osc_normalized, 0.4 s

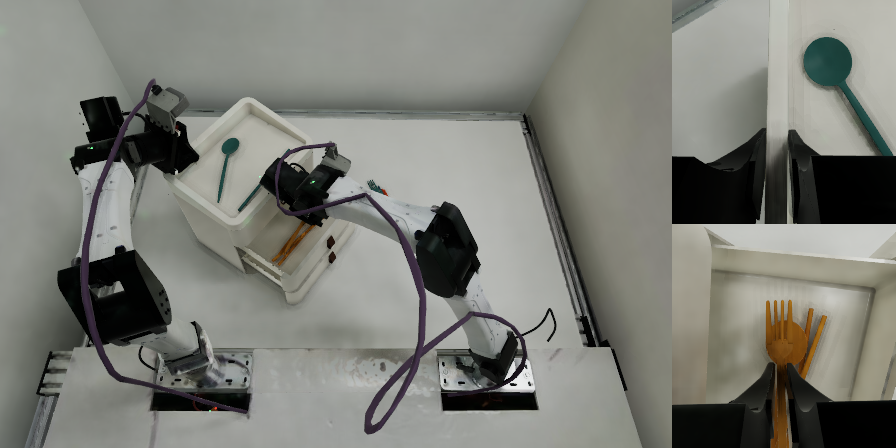R 336 84 135, 62 -9 -78, -42 -87 -24, 5. L 392 333 267, 71 -48 -51, -56 -83 2, 16. Camera -182 37 964, 50 -1 -87, 0 -100 2

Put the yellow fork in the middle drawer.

[-0.006, 0.008, -0.056, -0.026, 0.017, 0.005, 0.59, 0.000, 0.000, 0.000, 0.000, 0.000, 0.000, 1.00]
